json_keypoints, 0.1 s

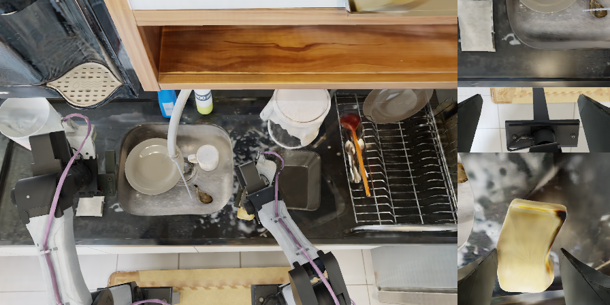R 279 -119 235, 36 -2 -93, -27 -96 -9, 55. L 276 268 488, 48 -2 -88, -1 -100 2, 87. Camera 35 -47 1291, 36 -1 -93, -2 -100 0
{"right": {"points": [235.6, -117.6, 346.4, 289.2, -83.7, 237.9, 269.1, -155.1, 231.2]}, "left": {"points": [219.2, 270.2, 593.6, 275.5, 214.0, 489.0, 277.0, 321.0, 487.1]}}

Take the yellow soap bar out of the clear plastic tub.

{"right": {"points": [237.3, -117.5, 337.0, 285.7, -102.9, 226.9, 276.9, -134.7, 223.8]}, "left": {"points": [219.2, 270.1, 593.7, 275.6, 214.0, 489.1, 277.1, 321.0, 487.2]}}
